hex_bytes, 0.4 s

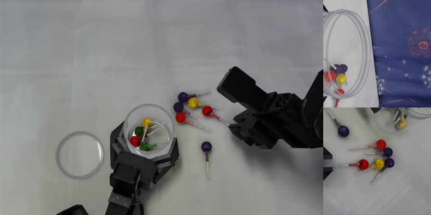R 158 799 204, -30 94 20, 55 0 83, 12. L -20 811 201, 32 18 93, 94 0 -33, 99. Camera 862, 0 96 29, 100 0 0

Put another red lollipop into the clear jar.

7FB83B7FE82B7D978FE06800800800800800800412
